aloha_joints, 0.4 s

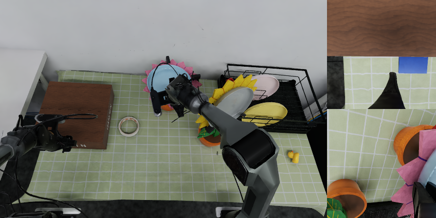R joints 33 114 -88 -21 53 -60, 417 -108 195, 35 -9 -93, 92 24 33, 4. L joints 3 89 -33 -5 26 6, 257 307 125, 20 -1 -98, -3 -100 0, 55. Camera 5 -2 893, 47 -7 -88, -1 -100 8
[0.057, 1.560, -0.574, -0.081, 0.446, 0.097, 0.55, 0.582, 1.996, -1.534, -0.361, 0.921, -1.054, 0.04]

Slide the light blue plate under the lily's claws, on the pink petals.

[0.057, 1.560, -0.574, -0.081, 0.446, 0.097, 0.56, 0.528, 2.026, -1.592, -0.329, 0.931, -1.120, 0.01]
